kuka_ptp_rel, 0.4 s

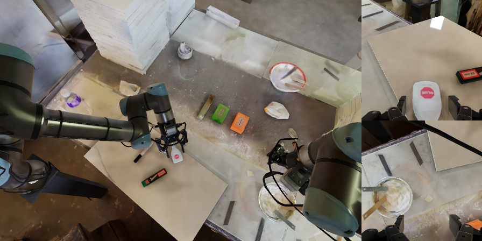R joints 89 -92 99 -97 -90 19, 475 -377 272, 0 0 -100, 35 94 0, 72. L joints 43 -52 97 -141 -134 -99, 410 -20 42, -46 -53 -72, -76 65 0, 67. Camera 226 -151 907, 36 20 -91, 49 -87 0

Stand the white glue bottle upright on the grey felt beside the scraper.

L: PTP_REL {A1 -0.25, A2 0.14, A3 0.20, A4 -0.70, A5 0.27, A6 -0.29}
L: GRIP(27.5)
